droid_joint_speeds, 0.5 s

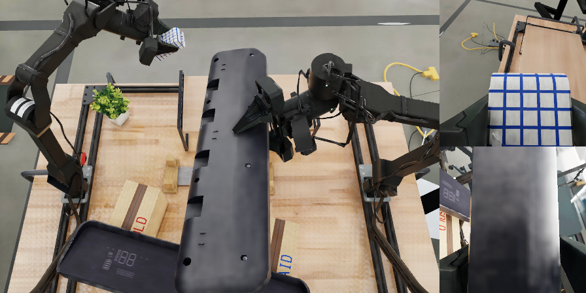R joints -9 80 84 -13 -35 -72, -26 -28 428, -43 89 -12, 29 27 92, 53. L joints 60 101 101 -49 45 30, 322 141 305, 7 -85 -52, -98 -15 12, 54. Camera -305 13 1015, 41 0 -91, 0 -100 0

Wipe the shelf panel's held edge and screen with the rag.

[0.30, -0.19, -0.40, 0.90, 0.61, 1.18, 0.51, 0.10, -0.09, -0.06, -0.13, 0.13, 0.10, 0.50]
